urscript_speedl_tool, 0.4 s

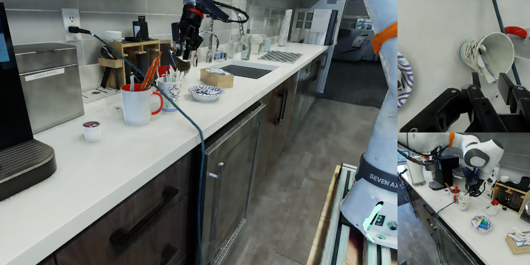R -50 142 968, -19 90 -39, -70 -40 -59, 30. Camera 331, 2 41 91, 100 -5 0

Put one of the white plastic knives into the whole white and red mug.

speedl(in_tool([-0.002, -0.003, 0.049, -0.02, -0.02, -0.08]), a=5)
rq_move(167)
